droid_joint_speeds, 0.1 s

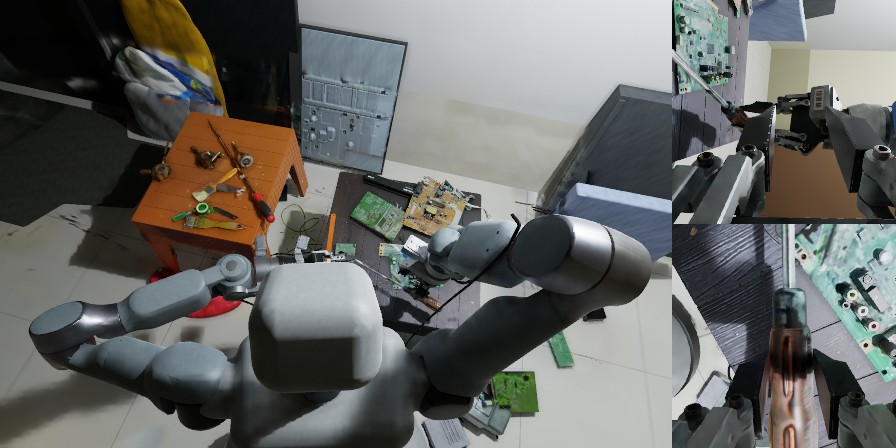R joints -76 -69 21 136 105 -21 -20, 264 -262 65, 3 4 -100, 81 -58 0, 27. L joints 6 -23 49 -131 -154 15 -3, 319 -78 174, 17 -97 -17, 3 -17 98, 31. Camera -111 -11 1100, 50 -3 -86, -4 -100 1

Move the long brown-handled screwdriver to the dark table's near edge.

[0.10, 0.05, -0.12, 0.12, -0.85, 0.29, -0.25, 1.00, 0.00, 0.00, 0.00, 0.00, 0.00, 0.00, 0.00, 0.70]
